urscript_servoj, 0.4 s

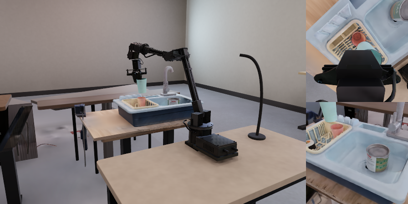R joints 19 19 -31 -4 105 58, 357 109 167, -8 -6 -99, -65 -75 10, 6. Camera -678 559 326, 86 -45 -23, -46 -89 0
servoj([0.3268, 0.3395, -0.5343, -0.0706, 1.8242, 1.0178])
rq_move(226)

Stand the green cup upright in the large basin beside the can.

servoj([0.0928, 0.1173, -0.1640, -0.0768, 1.6367, 0.7980])
rq_move(255)
